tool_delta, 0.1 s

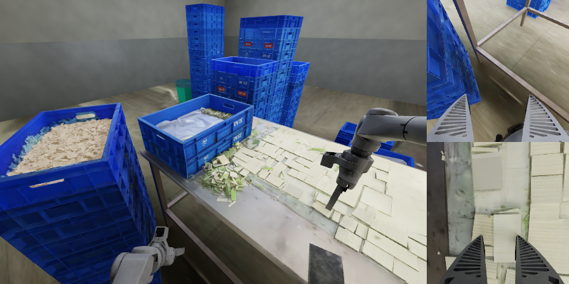R 488 596 463, -6 100 -7, 70 9 71, 67. L -204 843 393, 0 86 51, 100 1 -2, 119. Base. Camera 625, 0 54 84, 100 0 0

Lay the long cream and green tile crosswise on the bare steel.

R497501502501499500499 L500500500500500500499
